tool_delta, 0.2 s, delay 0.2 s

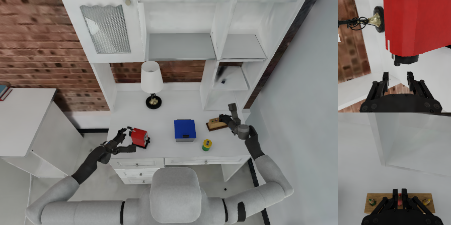R 370 1072 718, -22 54 81, 96 0 27, 7. L -275 1059 576, 27 50 83, -15 87 -48, 34. Camera 1195, 1 82 57, 100 -1 0

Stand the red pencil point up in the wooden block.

R489500507500500500493 L500500500500500500501
